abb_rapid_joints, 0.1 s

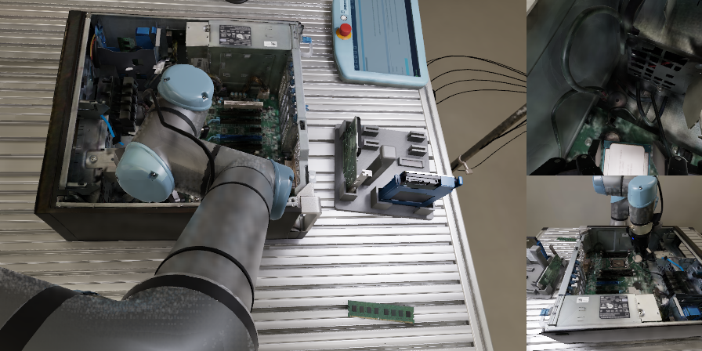R joints 71 -94 141 -123 -81 47, 310 78 47, -19 23 -95, 92 39 -9, 58. Camera 11 -16 865, 38 -13 -91, -6 -99 12
MoveAbsJ [70.7,-94.2,141.2,-122.8,-81.3,47.1], vmax, fine, tool0;
g_MoveTo 57.6;

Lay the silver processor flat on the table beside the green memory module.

MoveAbsJ [77.4,-95.2,144.6,-134.1,-90.3,57.0], vmax, fine, tool0;
g_MoveTo 57.8;
